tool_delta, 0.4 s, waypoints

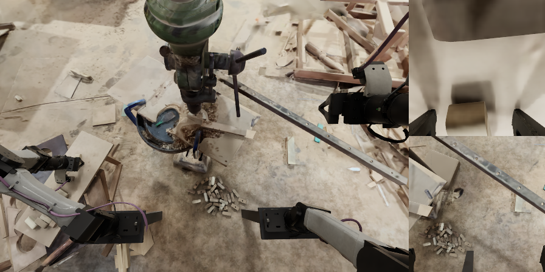R 353 408 229, -2 86 50, 100 0 3, 90. L -642 935 196, 3 97 24, -99 1 10, 56. Camera 718, 1 94 35, 100 -1 0

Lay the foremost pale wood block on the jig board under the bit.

L502499496500500500452
